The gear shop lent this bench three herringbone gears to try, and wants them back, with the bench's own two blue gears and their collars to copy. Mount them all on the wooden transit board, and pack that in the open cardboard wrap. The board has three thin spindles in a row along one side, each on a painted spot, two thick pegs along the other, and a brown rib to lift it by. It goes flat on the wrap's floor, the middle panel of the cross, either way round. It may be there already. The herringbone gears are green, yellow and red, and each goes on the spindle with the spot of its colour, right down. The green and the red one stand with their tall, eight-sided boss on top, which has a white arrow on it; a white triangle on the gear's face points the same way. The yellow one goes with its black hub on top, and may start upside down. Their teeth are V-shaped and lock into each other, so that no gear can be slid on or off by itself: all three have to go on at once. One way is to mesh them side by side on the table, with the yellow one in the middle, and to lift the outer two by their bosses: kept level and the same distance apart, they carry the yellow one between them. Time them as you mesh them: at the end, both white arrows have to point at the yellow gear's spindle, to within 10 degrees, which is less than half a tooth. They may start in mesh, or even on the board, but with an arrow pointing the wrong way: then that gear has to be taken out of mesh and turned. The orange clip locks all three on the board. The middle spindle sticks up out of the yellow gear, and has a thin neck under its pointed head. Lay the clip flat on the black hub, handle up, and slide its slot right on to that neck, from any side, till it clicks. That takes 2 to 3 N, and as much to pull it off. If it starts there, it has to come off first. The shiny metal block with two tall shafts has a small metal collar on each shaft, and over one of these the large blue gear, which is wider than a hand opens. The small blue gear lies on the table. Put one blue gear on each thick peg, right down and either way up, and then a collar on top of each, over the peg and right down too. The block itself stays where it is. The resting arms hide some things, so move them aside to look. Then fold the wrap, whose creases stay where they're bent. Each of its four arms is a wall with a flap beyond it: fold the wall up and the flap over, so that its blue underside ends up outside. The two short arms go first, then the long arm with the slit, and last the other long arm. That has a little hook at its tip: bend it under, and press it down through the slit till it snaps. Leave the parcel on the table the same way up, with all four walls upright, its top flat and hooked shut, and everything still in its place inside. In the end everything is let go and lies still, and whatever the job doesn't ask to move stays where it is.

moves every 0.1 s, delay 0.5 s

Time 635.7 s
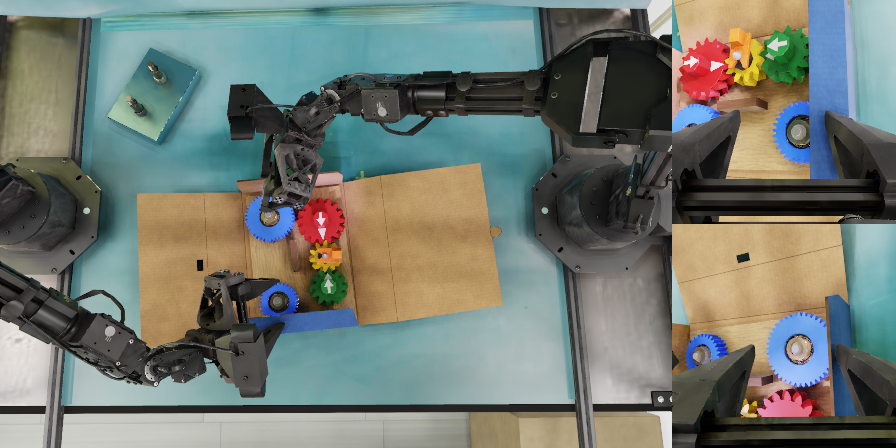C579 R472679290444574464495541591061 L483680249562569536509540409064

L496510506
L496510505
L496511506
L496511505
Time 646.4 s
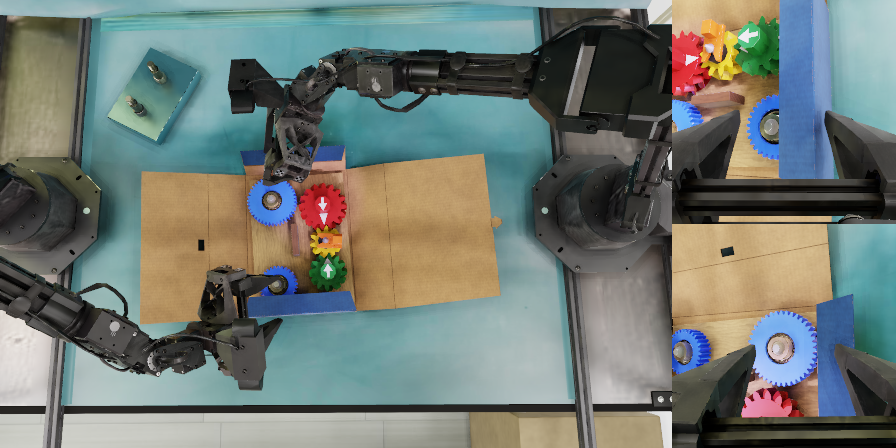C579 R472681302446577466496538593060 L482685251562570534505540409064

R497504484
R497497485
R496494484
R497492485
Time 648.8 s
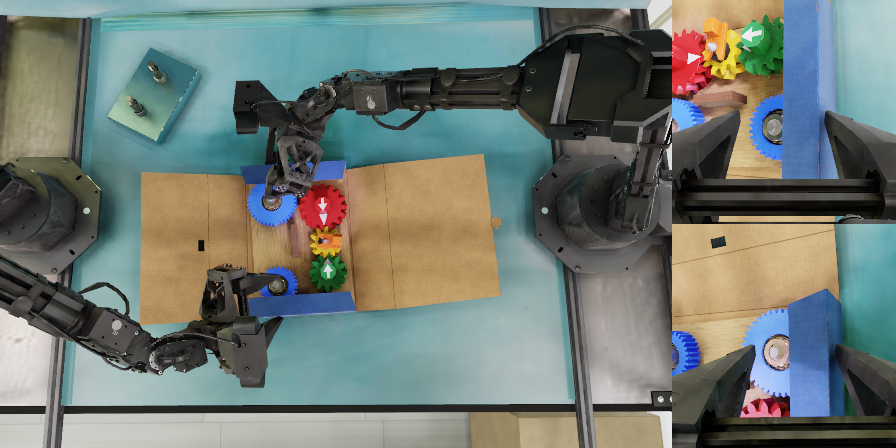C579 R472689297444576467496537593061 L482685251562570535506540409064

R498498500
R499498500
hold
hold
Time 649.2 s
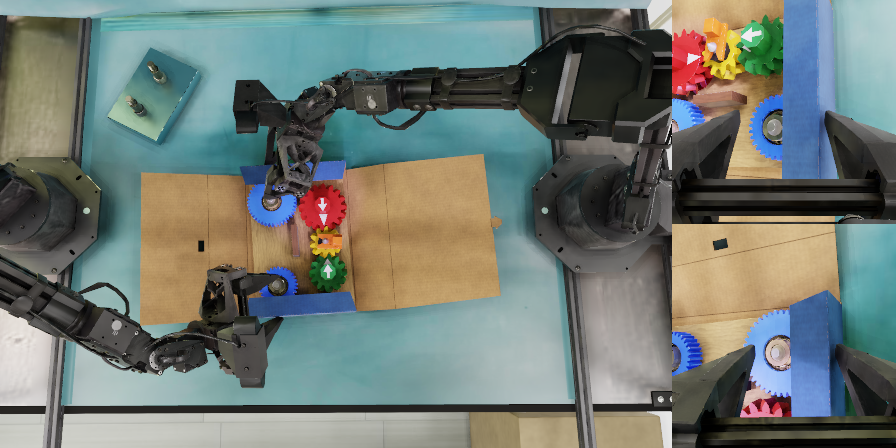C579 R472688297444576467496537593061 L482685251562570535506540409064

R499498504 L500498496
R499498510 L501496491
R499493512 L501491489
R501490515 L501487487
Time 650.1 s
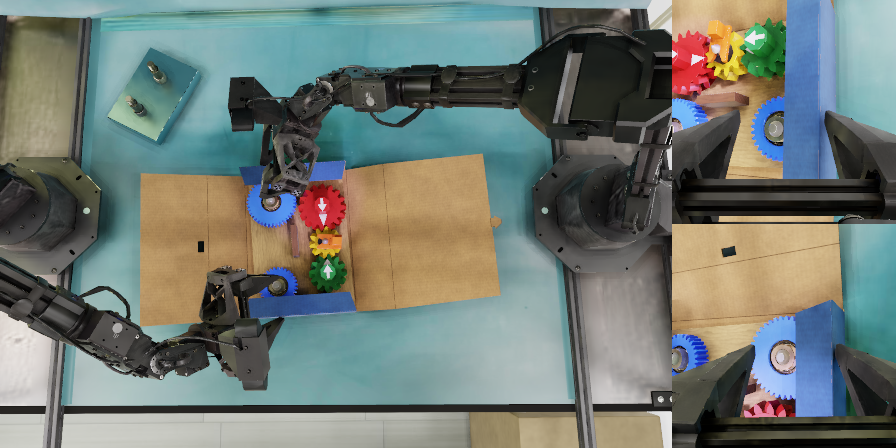C579 R470685296444575466494537593061 L482683251561570537508541409064

R540502508495516490500 L479490505504514508500
R535508509496514491500 L481497505503512507500
R536510508496514491500 L480500505503513507500
R541511507496517490500 L478501508505514508500
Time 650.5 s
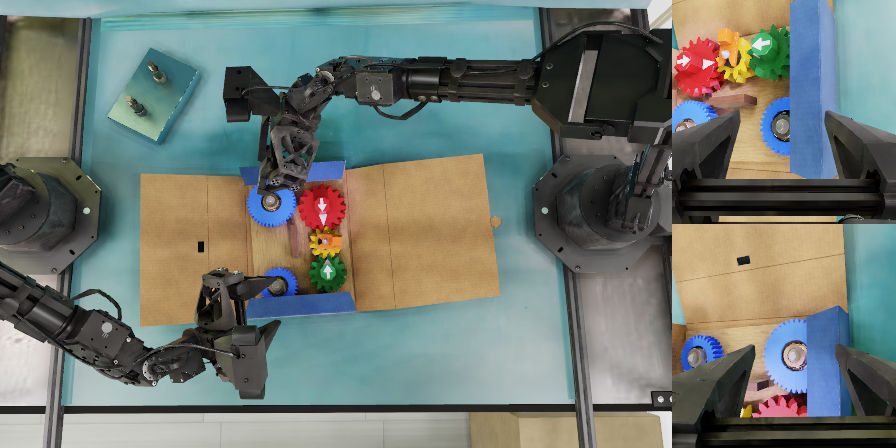C579 R471677296444575466496539592061 L481678250560571537504543410064

R534511507497514492500 L482500507504511506500
R536511506497514492500 L481501508504512507500
R541512505496516490500 L478501509504515508500
R534511505497514491500 L482501507503512506500
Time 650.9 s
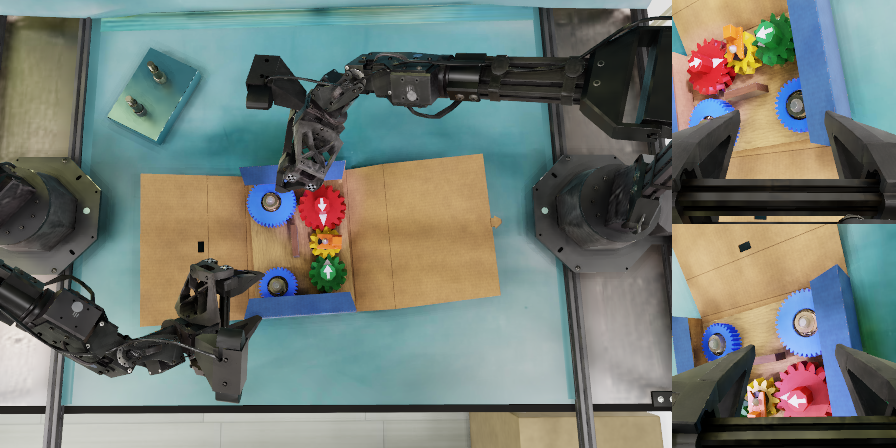C579 R480673296445578470512543589061 L476674251558574533487548413064

R536512504497514491500 L481502507503512506500
R541514503496516490500 L478503508504515507500
R535514504497513491500 L482502507503512506500
R536514504497514491500 L481502507502512506500
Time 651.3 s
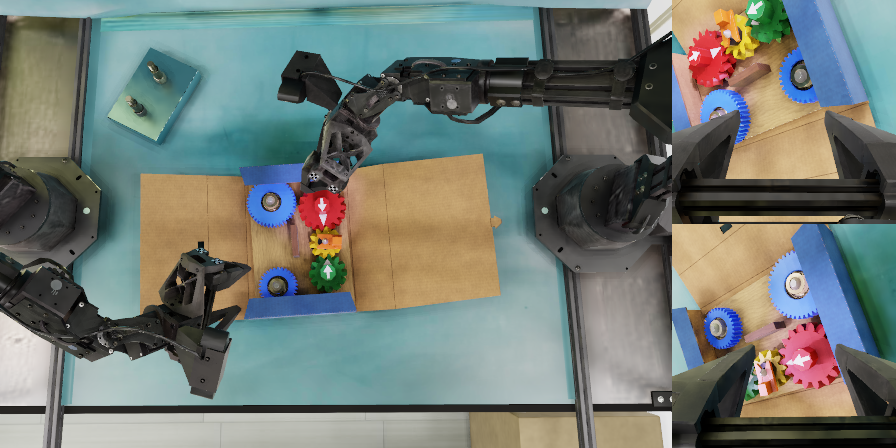C579 R492673296447581475531546583061 L469675254556578529469552420064

R541514503496516491500 L478504508503515507500
R535514503497513492500 L482503506502512506500
R536515503498514491500 L481504507502513506500
R541515502497517490500 L478504508503515507500
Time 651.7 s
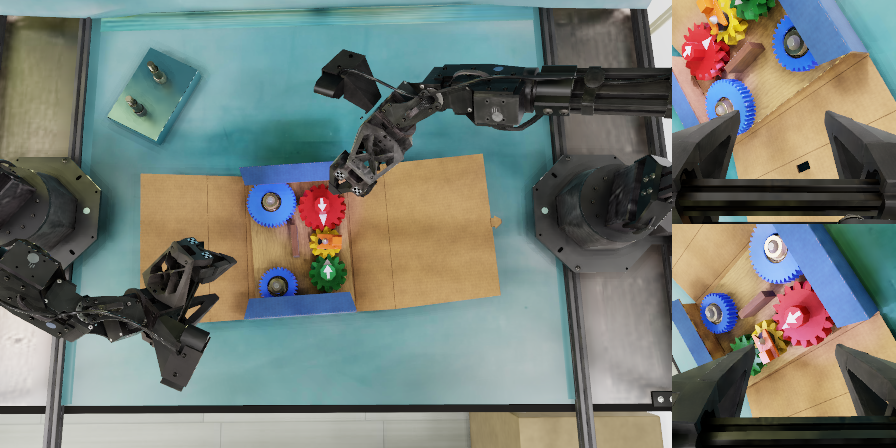C579 R503672295449584480549547573061 L463675256554581525453553430064

R535515503498513492500 L482504507502512505500
R536515503498513492500 L481504507502513505500
R541516502497517490500 L478504508503516506500
R535515501498514491500 L481505506502512505500
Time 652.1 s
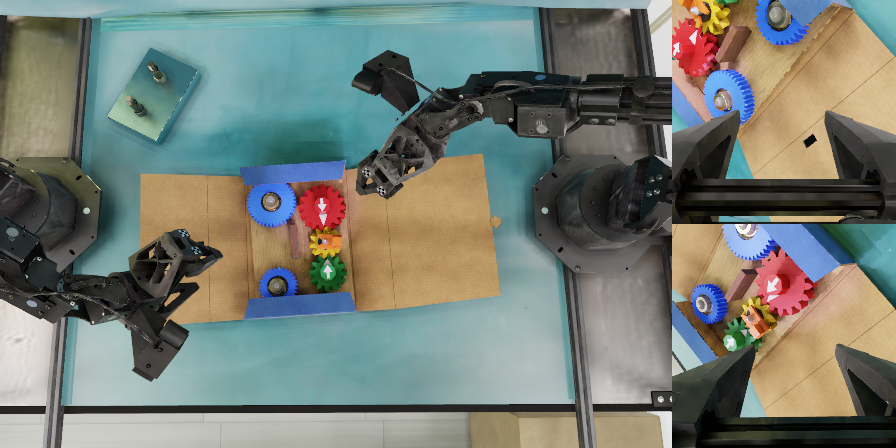C579 R514672294451586484563547562061 L456675259551584521438552441064

R536515501498513491500 L481505507502512506500
R541517501497516490500 L478505508502515506500
R535516502498513491500 L482505507502512505500
R533516502499512492500 L483505506501511505500
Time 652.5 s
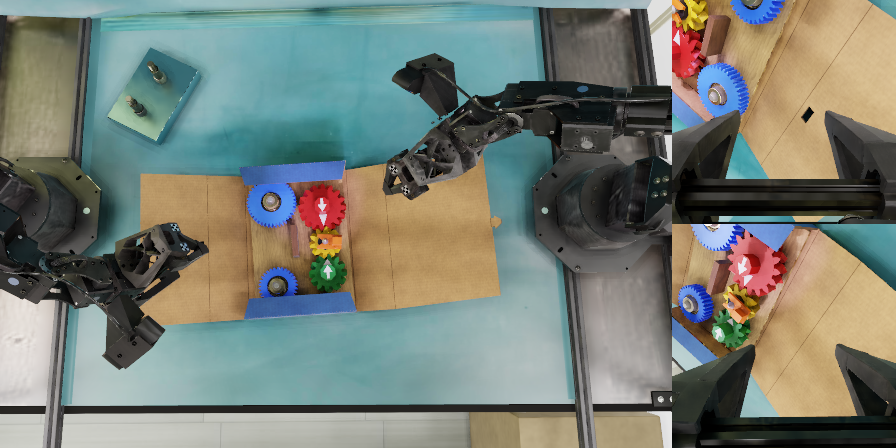C579 R526671294453588489576546547061 L449676262548586516425550456064

R531517503499512492500 L483506505501511505500
R529516503499511492500 L485505505501510504500
R525516503499509491500 L487506504501508504500
R519517504499506492500 L490506502500505503500
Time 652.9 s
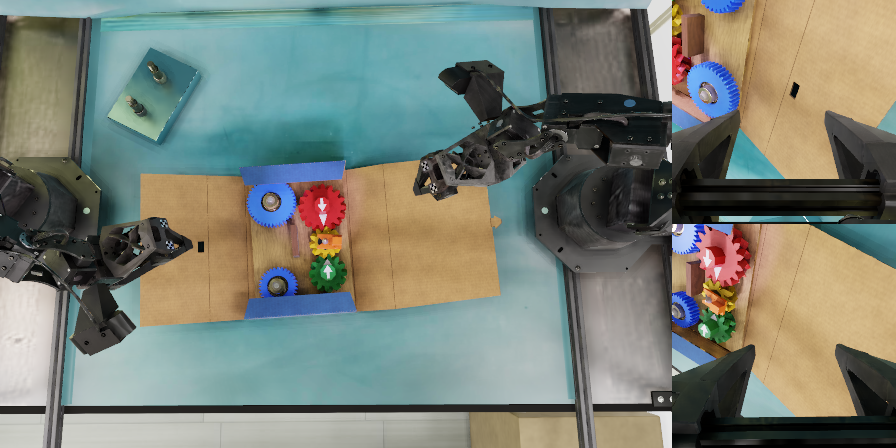C579 R537671292456590494585544530061 L442676264545588512416546472064

R516519505500505493500 L492507501500504503500
R515520505500505493500 L493509501500505503500
R514521505500505492500 L493510501500505502500
R514520504500505492500 L494510501500504502500
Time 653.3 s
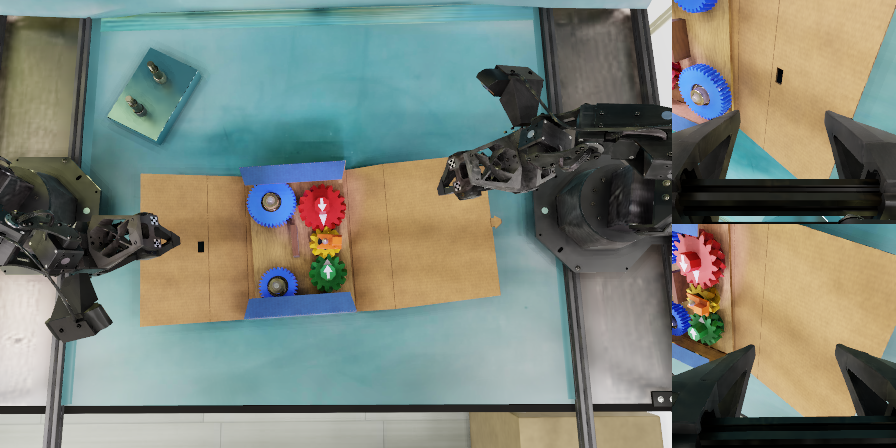C579 R546671292457590497589542517061 L437677267543590508411544485064

R513520504500505493500 L494510500500504502500
R513519505500504493500 L494509500500504502500
R512519505501503493500 L495508500500503502500
R509518506501503493500 L497506499
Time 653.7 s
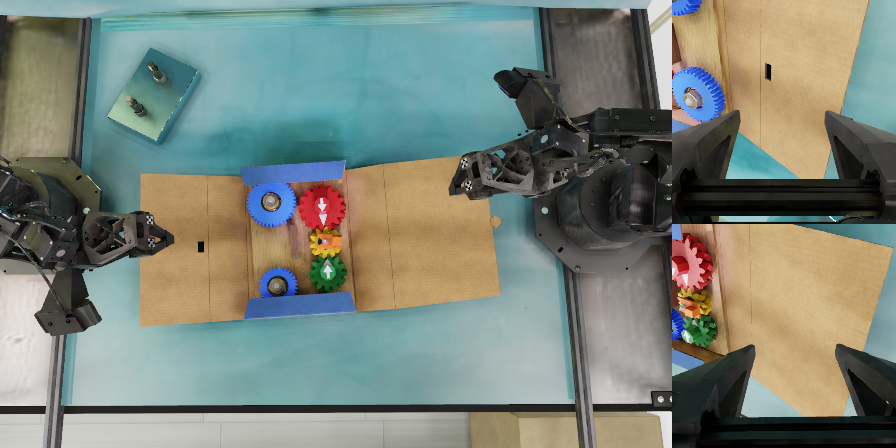C579 R550671291458591498590541511061 L434678268541591506410542491064

R507517505501502493500 L498505498
R506515506501502494500 L499505498
R506516506501501494500 L499505498
R506516506501501494500 L499505498
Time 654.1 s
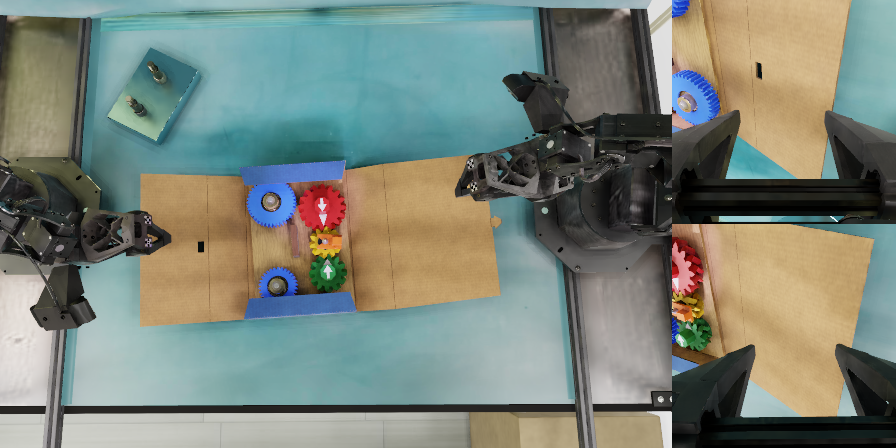C579 R553673291459591499591541507061 L432679268541591505409541495064

R506516506501501494500 L498505499
R504512505501501495500 L499503499
R503507504500501497500
R502504503
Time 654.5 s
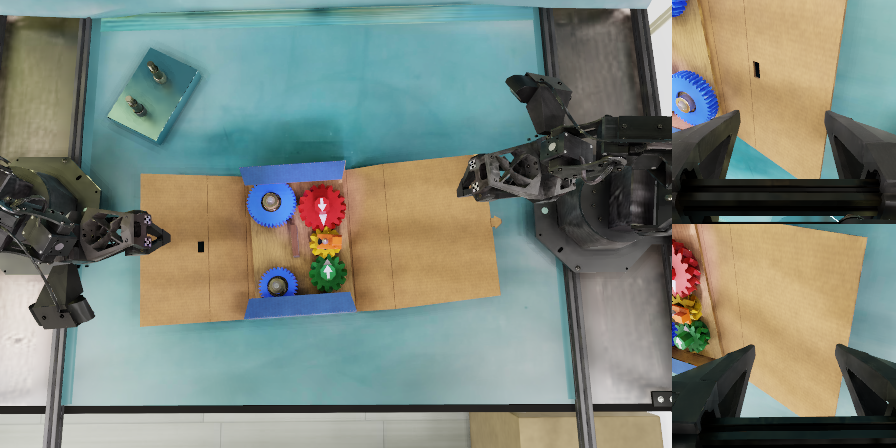C579 R553673291460592500591540506061 L432679269540591505409541496064

R501502501
hold
hold
hold
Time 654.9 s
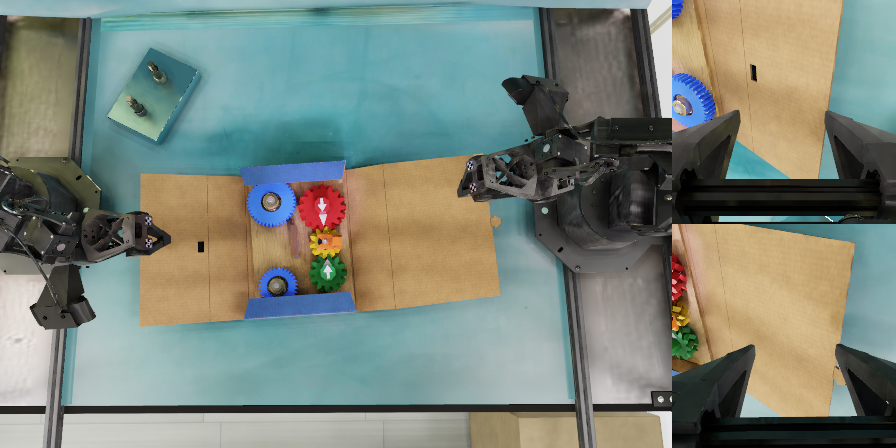C579 R555676292464593500593536506061 L432680268540592505408540496064

hold
L500510499
L499521499
L499528498
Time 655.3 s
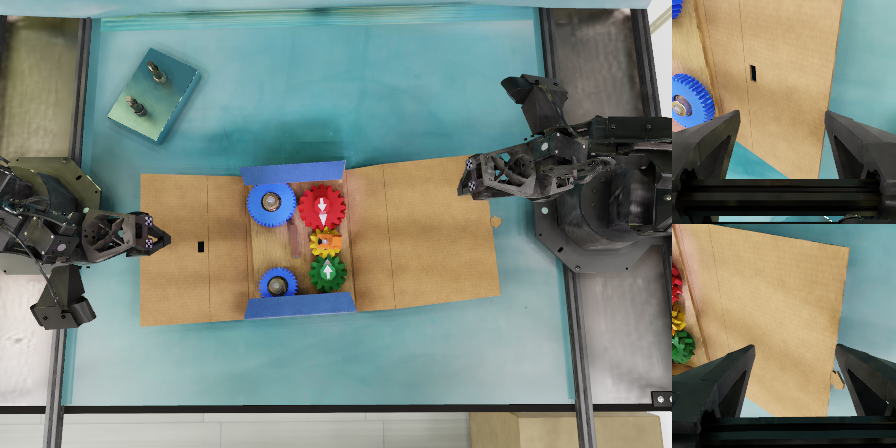C579 R555677292465594501593535505061 L432681268540592505408540496064

L498532497
L505522498
L510511499
L514494500
L517480501
L520471500
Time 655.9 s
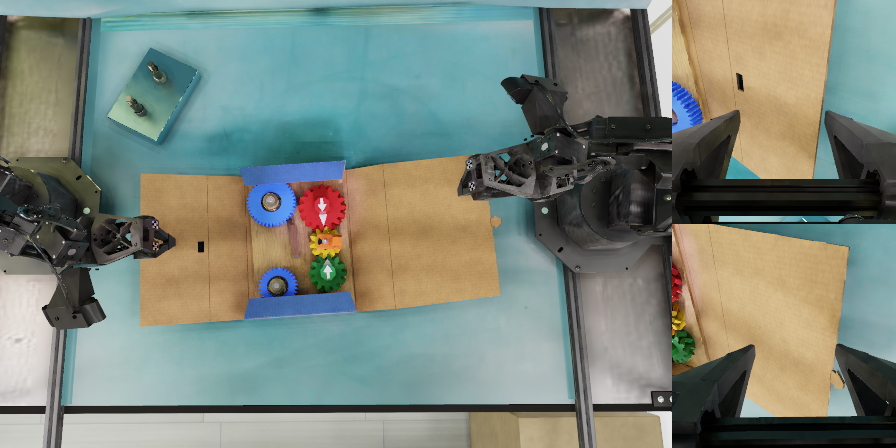C579 R555677292465594500593535505061 L432688268539592505408539495064

L521467500
L523465500499499498500
L525465500499498497500
L529465501498498497500
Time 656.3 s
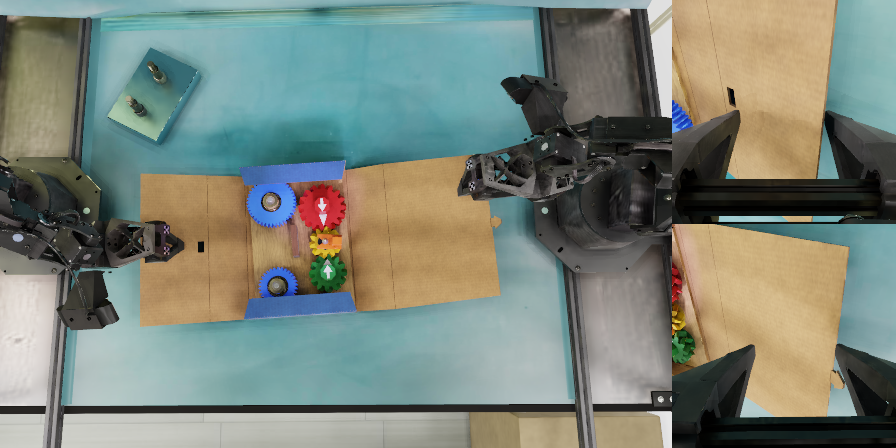C579 R555677292465594500593535505061 L434692268538592505408538498064

L532466501499499497500
L535467502
L536468502
L539469503
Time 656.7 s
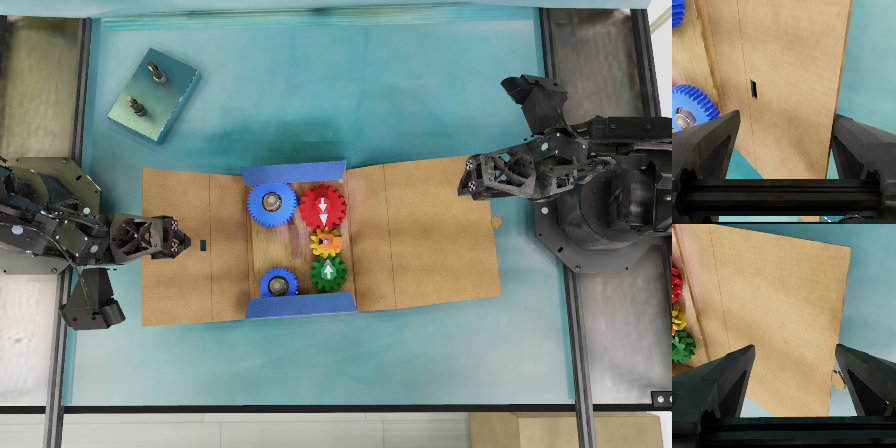C579 R555677292465594500593535505061 L439683268537593505407537497064

L541471503
L542475504
L543478503
L543482503
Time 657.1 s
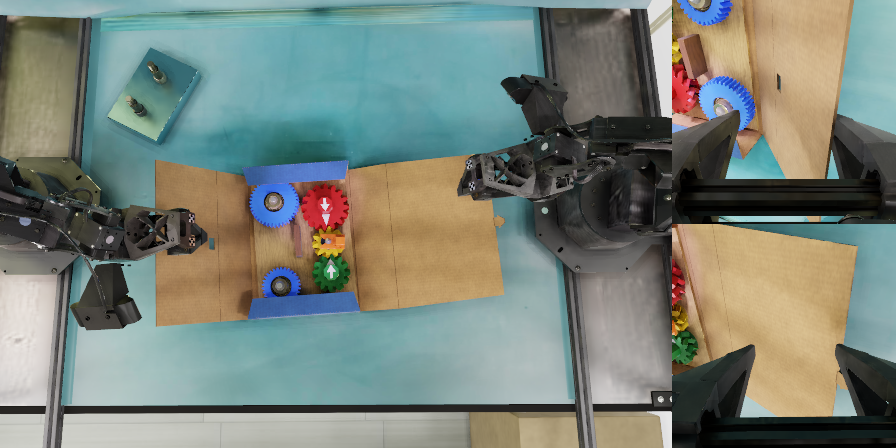C579 R555677292464593500593535505061 L448674268537593505407537497064

L543484503
L530486503499499497500
L525489503499499497500
L525492502499499497500
